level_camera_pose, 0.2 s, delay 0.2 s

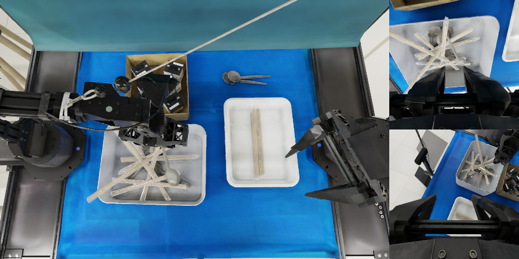R 192 459 44, -68 69 -27, -38 -1 93, 70. L -94 626 141, 2 100 -1, 100 -2 -10, 33. Camera 832, -1 96 26, 100 1 0
R548615261432569473462499593070 L477657285502600499600498490033

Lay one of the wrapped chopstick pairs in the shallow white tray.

R548615261433569473462499593070 L457664273491599491583502444032
